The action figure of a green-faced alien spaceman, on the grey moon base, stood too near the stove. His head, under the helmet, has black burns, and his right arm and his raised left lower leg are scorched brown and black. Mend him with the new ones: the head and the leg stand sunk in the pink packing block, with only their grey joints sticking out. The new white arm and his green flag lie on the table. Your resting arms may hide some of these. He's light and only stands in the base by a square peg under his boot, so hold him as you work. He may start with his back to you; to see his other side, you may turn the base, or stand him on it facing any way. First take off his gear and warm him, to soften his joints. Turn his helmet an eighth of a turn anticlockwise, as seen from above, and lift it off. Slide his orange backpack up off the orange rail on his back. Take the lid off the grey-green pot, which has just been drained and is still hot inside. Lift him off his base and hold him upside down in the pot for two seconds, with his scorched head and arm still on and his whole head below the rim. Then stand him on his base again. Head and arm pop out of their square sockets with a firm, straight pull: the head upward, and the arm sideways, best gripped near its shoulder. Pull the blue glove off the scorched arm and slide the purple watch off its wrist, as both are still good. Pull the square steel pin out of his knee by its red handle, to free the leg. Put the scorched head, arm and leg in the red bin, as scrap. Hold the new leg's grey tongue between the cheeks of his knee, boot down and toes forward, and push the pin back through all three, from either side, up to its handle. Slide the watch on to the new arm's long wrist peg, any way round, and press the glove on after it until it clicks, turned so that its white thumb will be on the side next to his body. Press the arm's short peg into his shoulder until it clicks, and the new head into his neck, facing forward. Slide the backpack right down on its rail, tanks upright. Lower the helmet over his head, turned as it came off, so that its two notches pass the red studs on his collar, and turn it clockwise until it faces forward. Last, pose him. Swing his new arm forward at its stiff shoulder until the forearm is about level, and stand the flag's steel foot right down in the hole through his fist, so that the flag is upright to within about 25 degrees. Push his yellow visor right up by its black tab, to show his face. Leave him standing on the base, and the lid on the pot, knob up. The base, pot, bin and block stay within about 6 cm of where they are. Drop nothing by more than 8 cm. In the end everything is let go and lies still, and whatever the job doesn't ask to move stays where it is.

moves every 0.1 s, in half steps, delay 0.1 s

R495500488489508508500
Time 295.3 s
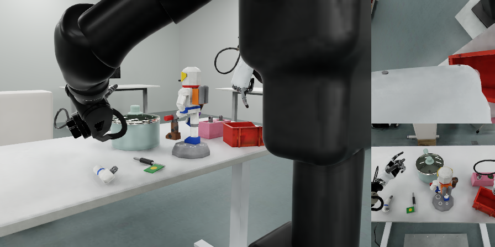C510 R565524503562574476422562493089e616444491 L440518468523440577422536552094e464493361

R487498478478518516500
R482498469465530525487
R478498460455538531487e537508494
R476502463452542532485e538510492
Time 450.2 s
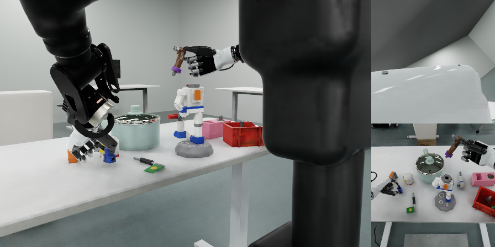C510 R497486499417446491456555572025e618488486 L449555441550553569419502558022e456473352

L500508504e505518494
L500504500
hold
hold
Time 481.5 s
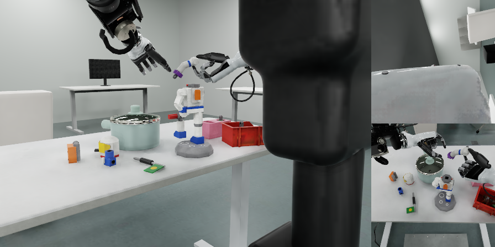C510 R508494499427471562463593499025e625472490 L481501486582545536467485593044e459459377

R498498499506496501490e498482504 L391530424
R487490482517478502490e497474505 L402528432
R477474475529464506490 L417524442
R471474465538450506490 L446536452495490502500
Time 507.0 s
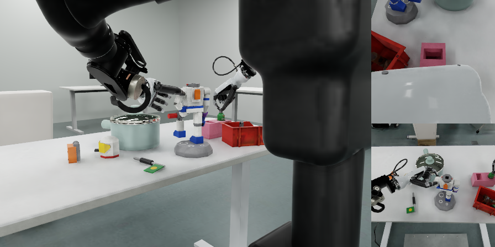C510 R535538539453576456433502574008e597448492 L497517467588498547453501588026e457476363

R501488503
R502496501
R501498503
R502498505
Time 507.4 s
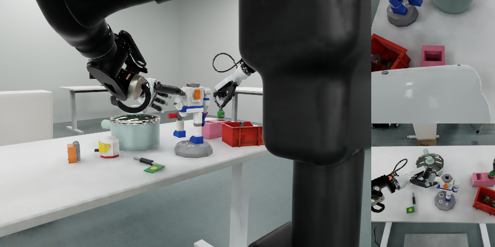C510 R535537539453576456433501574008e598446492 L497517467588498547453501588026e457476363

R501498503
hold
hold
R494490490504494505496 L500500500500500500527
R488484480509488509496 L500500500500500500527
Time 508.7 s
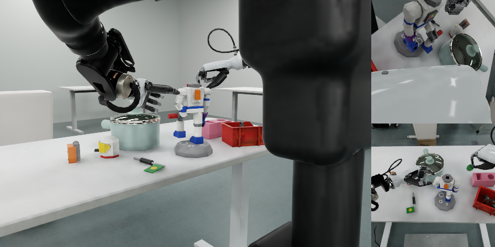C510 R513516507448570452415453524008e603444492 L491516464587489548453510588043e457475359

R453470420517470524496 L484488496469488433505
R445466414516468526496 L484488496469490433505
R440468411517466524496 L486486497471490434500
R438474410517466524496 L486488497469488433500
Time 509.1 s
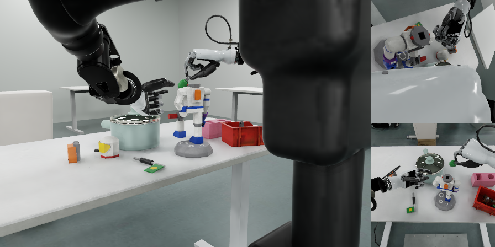C510 R499505488446566448426433491008e606456494 L487513464567459562464555576044e457476357

R438472410515466523496e463562497 L487486495470488431500
R444480415514470521495 L489486495472488432500
R459488439509478513495 L488486496471490434500
R472492459505486507495 L487486495469490433500
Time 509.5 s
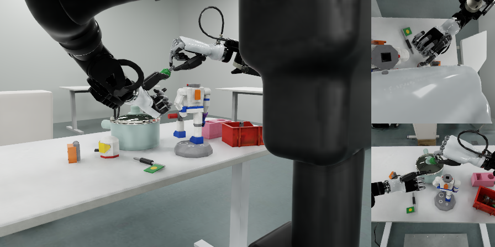C510 R489499473447564445440425471008e600465493 L485510464540448575489579561045e456476354

R485496481503494504495 L487486495470488431500
R492494489e502528496 L489488495470488431500
Re511534497 L489488495469490433500
R504514500 L488484496471490434500
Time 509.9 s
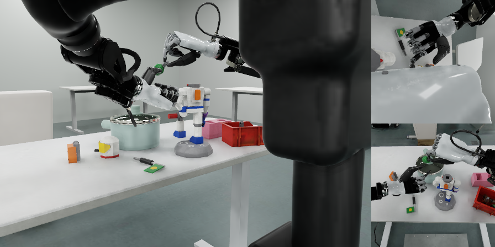C510 R486497470447564444444424466008e597469492 L483507463507454589528586543045e456475352

R503510499 L490486497478490446500
L493492496483494458500
Re506522496 L496498495490498479500
Re506522496 L497500496496498495500
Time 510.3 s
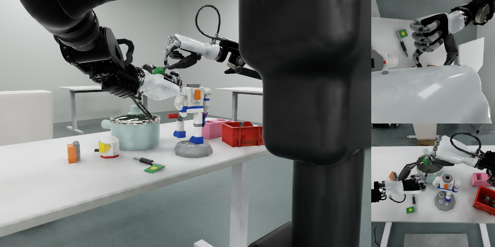C510 R486497469447564444444424466008e598472492 L481504463487469594557576532045e456474350

R503512499
R502504501
hold
hold
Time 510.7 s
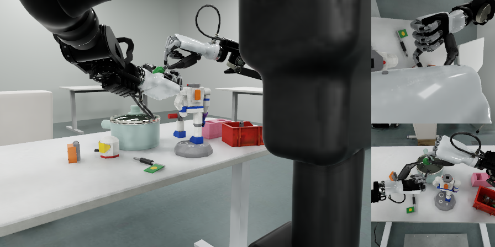C510 R486498469448564443444424467008e599474492 L481504463487470594556576532045e456474350

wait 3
L498500513499500497500
L494500524498500495500
L496492534
L497488537
L500488527
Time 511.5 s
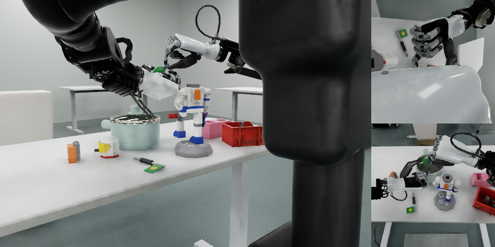C510 R486498469448564443444424467008e599474492 L480504467486472595558575531045e456475352

L501492516
L501496507500500500460
L501498503500500500460
L501498503500500500476
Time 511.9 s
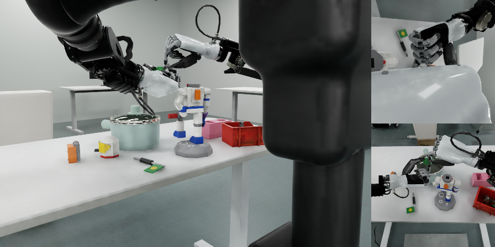C510 R486498469448564443444424467008e599474492 L480503470486472595558575531028e456475355

L501498503500500500476
L502498501500500500476
L502498501
L502498501
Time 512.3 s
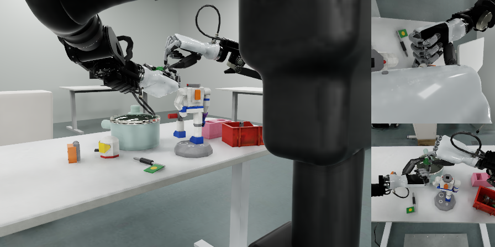C510 R486498470448564443444424467008e599474492 L480503470485472595558575531028e456475355

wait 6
R498500499502500501528
R498500499502500501528
R500500500500500500518
R501500498500500500505
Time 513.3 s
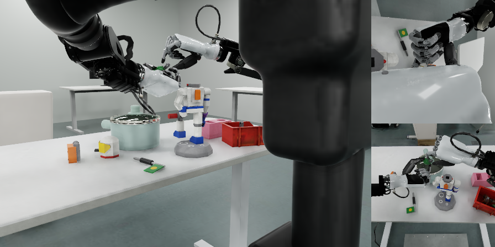C510 R486498470448564444444425466026e599474492 L480503470486472595558575531028e456475355

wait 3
R502500501
R501498503
R512486513
R519474523e527512500
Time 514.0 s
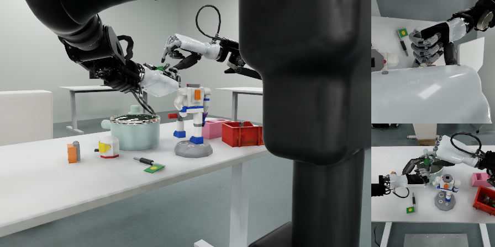C510 R487497470448564443444425467027e601474492 L480503470486472595558575531028e456475355

R527476523493502501500e537522499 L494504499499500502490
R535502511482504495500 L487508498498498504490
R554512496460510495508 L476516494495496509490
R568518490439518496508 L466522492494496512490
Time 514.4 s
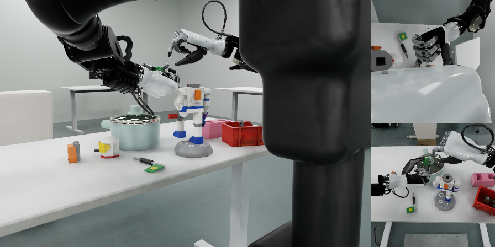C510 R492493473446558439443421475028e607477491 L479504469486472595557576531028e456475355

R580538494428522492510e593562467 L471524494493496519490
R580540501423522492508e594562456 L482524495494500521490
R579560504419522488510 L504532500495508545490
R570556513423524488508 L516542504495514567490
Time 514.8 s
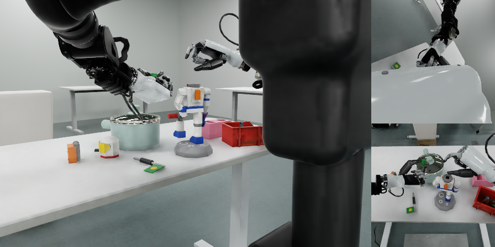C510 R506497472438524425441424525037e623486485 L475509468490474596543586528028e456473355

R559558521426524487507 L520530510499518576490
R551562524423524488505e555542445 L518518514504518576490
R539564525423522488500e546546440 L514502516511518575490
R535578516420522486500 L513492518515520575490
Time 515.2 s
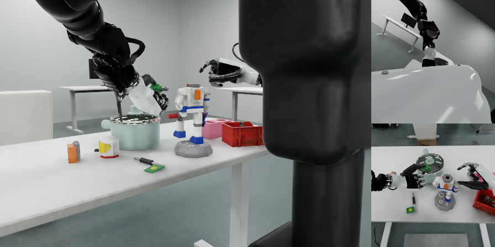C510 R517507477426490434444455570042e635492477 L477515470515475596495596526028e455469359

R526564515432520488500 L514476521521520574490
R519554512442516491500 L520464522524522571490
R510530507466510496500 L530454520531526567490
R504516500485504499500 L538448517532526566490
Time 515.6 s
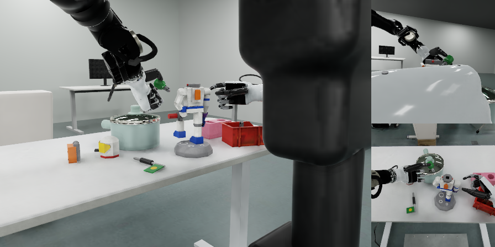C510 R522519481417470454453495588042e639497470 L480510474543475587453576545028e455465363

R500504500 L552444513535528563490
L561438509539532560490
Re504510488 L573442497539536556490
Re505510487 L581442490540536554490
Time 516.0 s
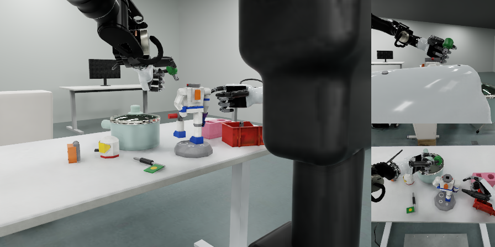C510 R522519481416468456454498589042e639498469 L491498476571481568440535572028e455461366

R502504496 L573456485534532544490
L563468483527528534490
L535494484514516521490
L515512488503508511490
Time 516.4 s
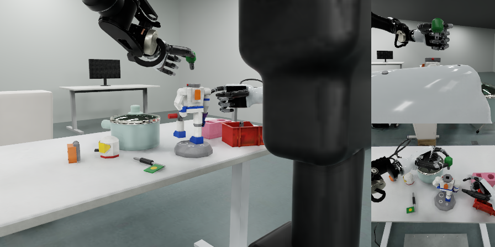C510 R522520481416468456454499589042e640499468 L505490473588492547453499588028e456457368

L500528491496502507490
L494532490495500506490
L492534494495498504490
L495534497
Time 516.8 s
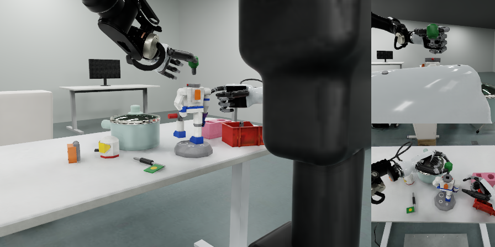C510 R522520481416468456454499589042e640499467 L505495471589497546454499589028e456458368

L498522499
L500510500
L498502499
hold
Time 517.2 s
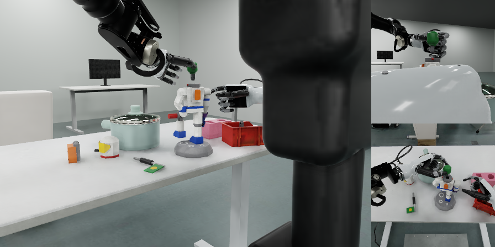C510 R522520481416468456454499589042e640499467 L505498471588497547453500588028e456459369

hold
R489498495
R479496489497500501500
R471488483
R468484484
R477486488
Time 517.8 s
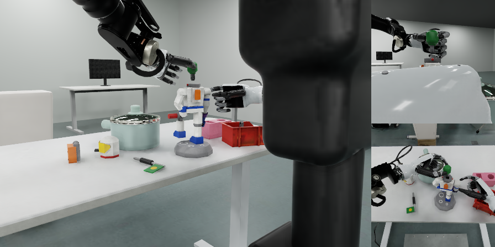C510 R518519479416468457454500589042e637501467 L505498471588497547453500588028e456459369

R486490493e492516489
R495496497499500502460e497512487
R498502495497500501460
R499502497500500500477
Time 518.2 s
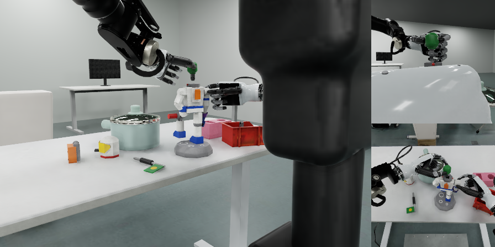C510 R516517478416467457454500589025e636503466 L505498471588497547453500588028e456459369

R499502497500500500478
R500502500500500500478
R500502500500500500478
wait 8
L501504503498500504490
L503508504497498505490
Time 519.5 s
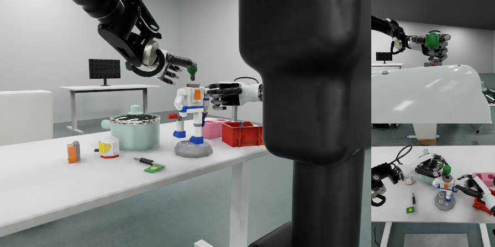C510 R516517477416466457454499589025e635503466 L505499471588497547453500588029e456459369

L507510504497498505490
L510514503
L507514504
L503516504
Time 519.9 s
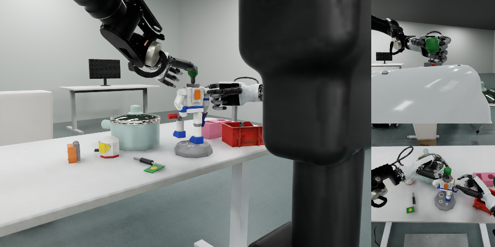C510 R516517477416466457454499589025e635503466 L505501472588500548452500588029e456459370

L501510503
L502506501
L500504500
L500504500
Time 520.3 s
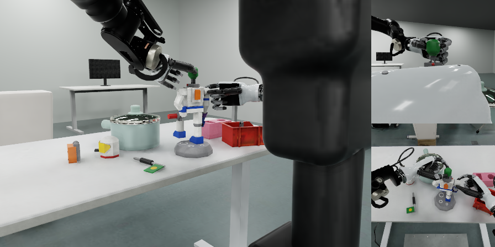C510 R516517477416466457454499589025e635503466 L505502472588500548452499588029e456461370

L500504500
L500504500
L500504500
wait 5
L500510500
L500518500
L500520500
L500518500
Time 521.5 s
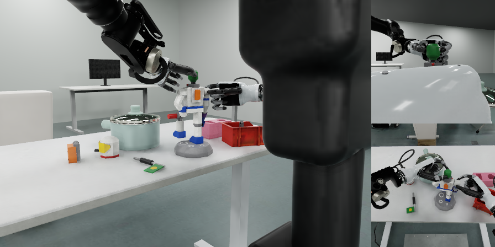C510 R516517477416466456454499589025e635503466 L505505472588500548452499588029e457462371

L500508500
L501500498
hold
hold
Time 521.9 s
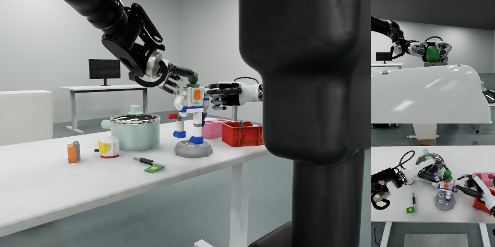C510 R516517477416466457454499589025e635503466 L506505472588500548452499588029e457463371

hold
hold
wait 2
L500500500499500502527
L500500500499500502527
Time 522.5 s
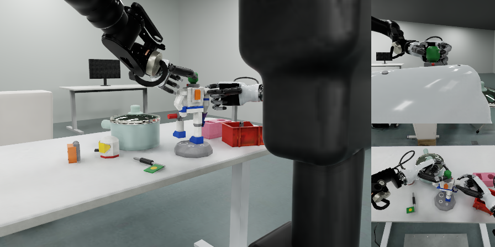C510 R516517477416466456454499589025e635503466 L506505472588501548452499588029e457462371

L500500500500500500519
L501496503500500500506
L501496503
hold
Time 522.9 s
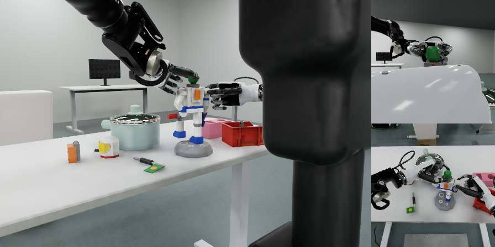C510 R516517477416466457454499589025e635503466 L506506472588502548452500588046e457462371

hold
L500496500
hold
L484496492
L470496485
L451502482500498509500
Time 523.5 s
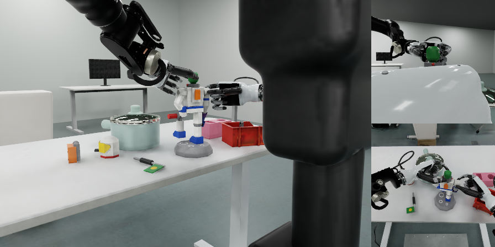C510 R516517477416466457454499589025e635503466 L504506471588501547453501588046e456461370

L440512481494498517500
L419526483483500538506
L403536484475500557506
L391540485473500567508
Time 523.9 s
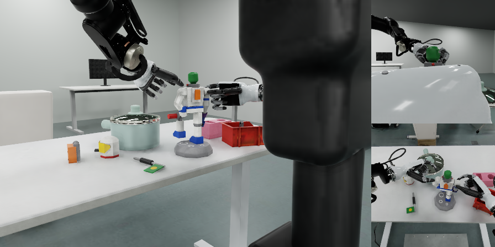C510 R516517477416466457454499589025e635503466 L491512466586523545453501588048e456455366

L390542482470502568507
L389542484470502568508
L393544486470502568506
L398548484468502567507
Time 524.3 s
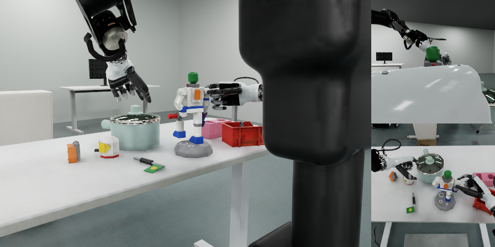C510 R516517477416466457454499589025e635503466 L466524460558575531454499589055e458444369

L400548485468504567506
L400548485468504567500
L400550485468504567500
L402554486468504567500
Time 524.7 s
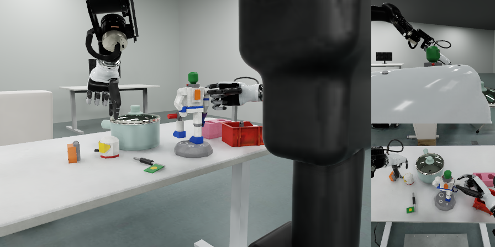C510 R516517477416466457454499589025e635503466 L446534456521597512455499589058e462442379

L404556485466504566500
L421554484469504556500
L432546488475504548500
L459540492482502536500
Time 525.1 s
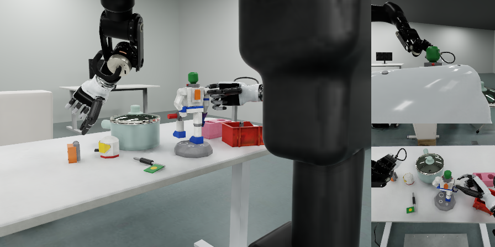C510 R516517477416466457454499589025e635503466 L426544452476597490457499590058e469450393

L483536498486502527500e536548543
L500520504494502512500e526524529
L505508507
L504500506
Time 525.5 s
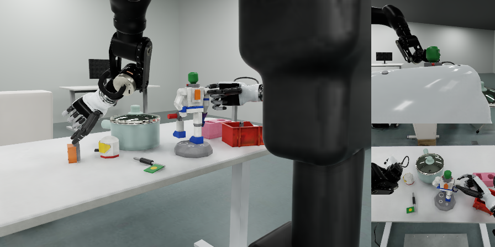C510 R516517477416466457454499589025e635503466 L422549451461590482457500590058e474458400

L503502504
L504502505
L504502505
L504502505
L503502504
L503502504
L504502502
L504500502
L503500504
L503500504
hold
L503512504500506500500
L503522504501510498500
L500532500501506498500
